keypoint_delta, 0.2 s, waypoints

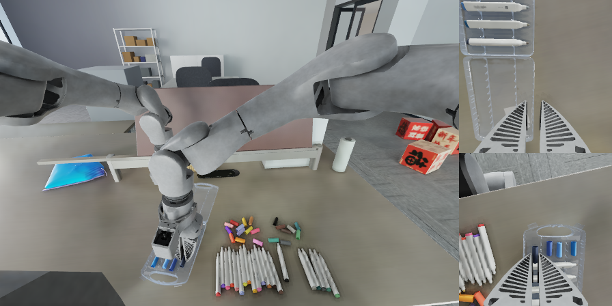R -139 525 316, -8 100 3, -98 -8 16, 10. L -215 522 574, 3 99 12, -99 1 16, 25. Base. Camera 568, -1 50 87, 100 1 0

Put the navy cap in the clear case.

R500501500496499500505500499 L501506499495500500504500499 B500500500
